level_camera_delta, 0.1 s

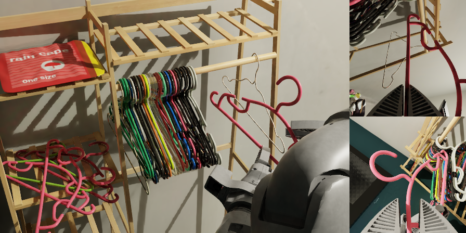R 276 566 827, -99 -8 7, -3 82 57, 37. L 218 646 846, 34 6 94, 27 -96 -4, 7. Camera 824, 0 54 84, 100 0 0

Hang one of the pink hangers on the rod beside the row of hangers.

R496495501500498497501 L500500500500500500493
